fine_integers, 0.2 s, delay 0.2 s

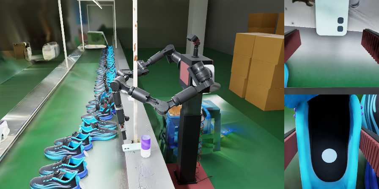R 722 -18 68, 60 8 -80, 12 -99 0, 73. L 547 462 100, -13 -2 -99, -11 99 0, 85. Camera 560 1711 847, -10 -93 -34, -99 11 0
72235,-1767,6797,-29345,-1793,-9856,7277,54737,46246,9976,1726,-30096,136,8459

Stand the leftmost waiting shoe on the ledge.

71402,-814,9701,-29367,-1856,-9839,3210,54728,46243,9969,1724,-30095,140,8558
